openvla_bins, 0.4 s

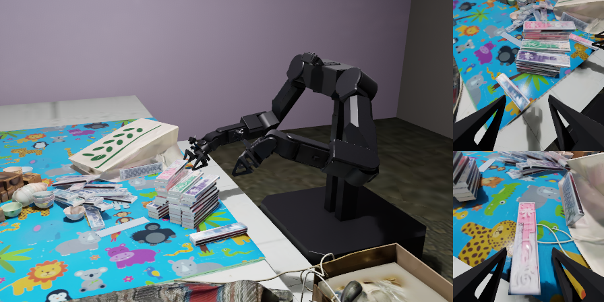R -176 71 2182, -63 72 -31, -66 -28 69, 76. L 40 64 1634, -68 60 43, 28 -32 90, 72. Camera 853, 0 -94 -34

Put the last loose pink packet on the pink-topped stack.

133 135 133 128 129 124 197 128 128 128 128 128 128 183
